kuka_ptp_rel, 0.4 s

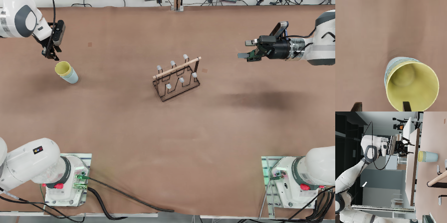R joints -6 5 6 -139 90 91 -59, 453 -248 321, 0 100 0, 7 0 -100, 85. L joints 30 12 -24 -120 8 126 89, 543 593 173, -10 3 -100, -100 -1 9, 44. Camera -45 25 1040, 32 3 -95, 0 -100 -3

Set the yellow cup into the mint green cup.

R: GRIP(84.6)
L: PTP_REL {A1 -0.54, A2 -1.49, A3 0.65, A4 1.08, A5 -1.04, A6 -2.28, A7 0.93}
L: GRIP(44.5)
